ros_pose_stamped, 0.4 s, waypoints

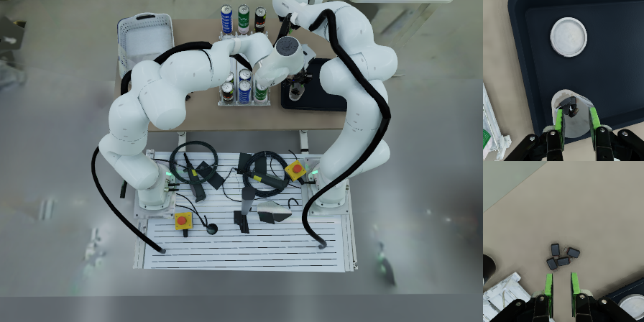R 662 -226 84, 0 0 -100, -57 -82 0, 21. L 368 -247 95, 15 -29 -95, -14 -95 27, 34. Camera -242 6 1151, 24 0 -97, -1 -100 0
right_pose: {position: {x: 0.6618, y: -0.2256, z: 0.0845}, orientation: {x: -0.955, y: 0.296, z: 0.002, w: 0.001}}
right_gripper: {position: 0.0215}
left_pose: {position: {x: 0.3681, y: -0.2471, z: 0.0954}, orientation: {x: 0.984, y: -0.059, z: 0.086, w: 0.141}}
left_gripper: {position: 0.0344}

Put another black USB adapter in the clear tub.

right_pose: {position: {x: 0.6617, y: -0.2256, z: 0.0845}, orientation: {x: -0.955, y: 0.297, z: 0.002, w: 0.002}}
right_gripper: {position: 0.0216}
left_pose: {position: {x: 0.3610, y: -0.1855, z: 0.1726}, orientation: {x: 0.986, y: -0.082, z: 0.076, w: 0.125}}
left_gripper: {position: 0.0341}
